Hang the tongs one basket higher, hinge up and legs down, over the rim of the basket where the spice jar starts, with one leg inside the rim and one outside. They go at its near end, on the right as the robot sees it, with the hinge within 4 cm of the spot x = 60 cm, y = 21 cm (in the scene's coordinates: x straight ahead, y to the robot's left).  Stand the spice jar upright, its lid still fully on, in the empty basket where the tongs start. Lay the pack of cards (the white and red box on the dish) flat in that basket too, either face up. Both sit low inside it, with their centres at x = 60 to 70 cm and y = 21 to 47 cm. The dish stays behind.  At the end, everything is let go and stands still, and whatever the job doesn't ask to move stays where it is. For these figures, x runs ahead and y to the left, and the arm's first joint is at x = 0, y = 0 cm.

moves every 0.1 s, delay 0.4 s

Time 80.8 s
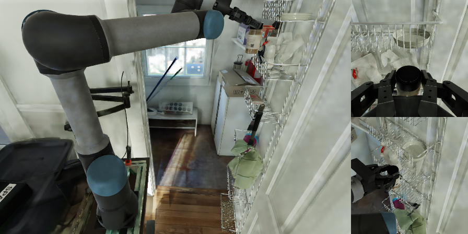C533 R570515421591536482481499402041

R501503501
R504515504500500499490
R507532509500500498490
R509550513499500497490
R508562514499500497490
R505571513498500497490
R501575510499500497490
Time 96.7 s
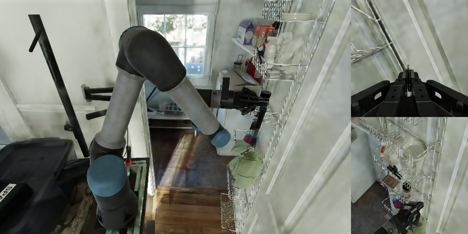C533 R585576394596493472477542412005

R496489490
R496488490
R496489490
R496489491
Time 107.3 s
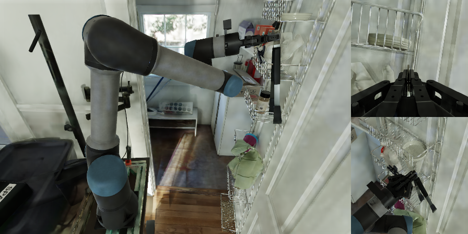C533 R584523405594480473470485406005

R507514495501500506495
R506514495502500506495
R506515495503500507495
R504513495503500505495
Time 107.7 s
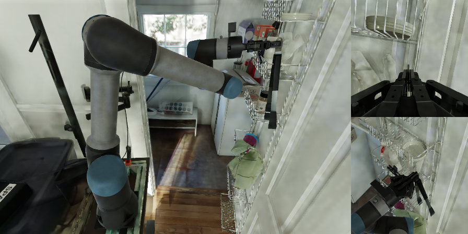C533 R587529405596489473472484406005

R502511496502500504495
R501508496501500503495
R501506497
R500503497501500501495
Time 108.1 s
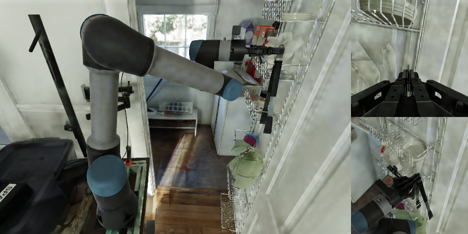C533 R589534404596497473473484405005

R499502498
R499501498501500501525
R500500499501500501525
R500500499501500500525
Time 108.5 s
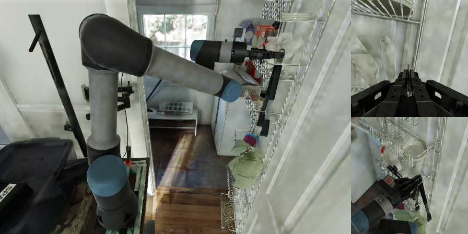C533 R590536403596500473473484405005

R500500499500500500513
R499500499
hold
hold
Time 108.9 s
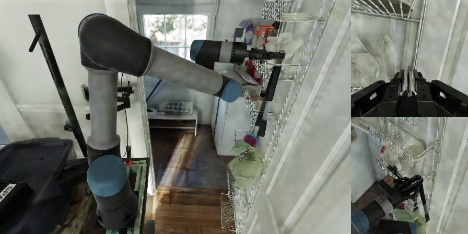C533 R590537403596501473473485405029

hold
hold
hold
hold
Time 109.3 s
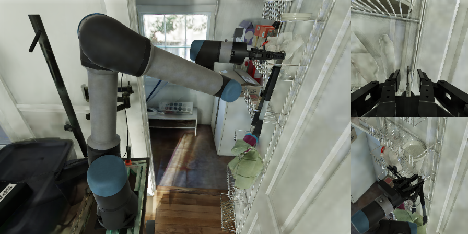C533 R590537403596501473473485405030

R496496501
R491493502
R487491503
R486491503
R486491503500500500540
R486491503500500500540
R487491504500500500540
R487491504500500500540
R486490504500500500529
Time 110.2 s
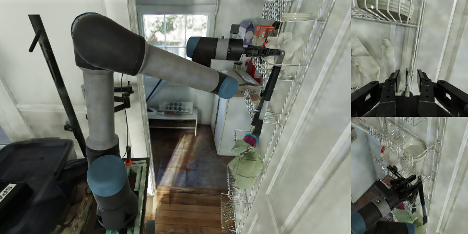C533 R585533403596501473473485405031

R486490503500500499516
R486490503
R487491503
R491494503
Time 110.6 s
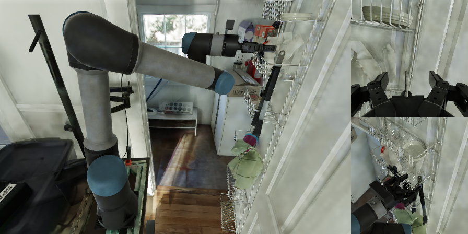C533 R581530405596501473473485405081

R495497502
hold
hold
hold
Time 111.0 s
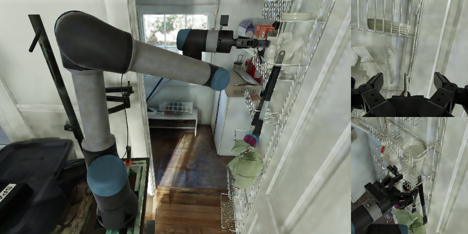C533 R576527406596500473473485405084

hold
hold
hold
hold
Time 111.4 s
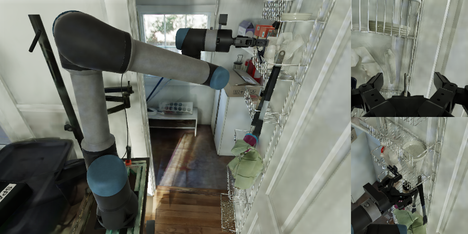C533 R576527406596500473473485405084

hold
hold
hold
hold
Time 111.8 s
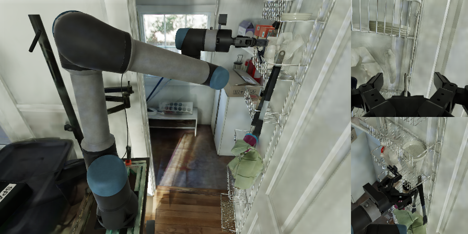C533 R576527406596500473473485405084

hold
hold
hold
hold
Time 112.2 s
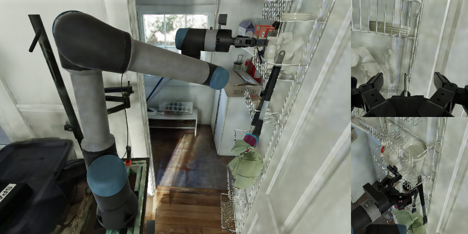C533 R576527406596500473473485405084

done
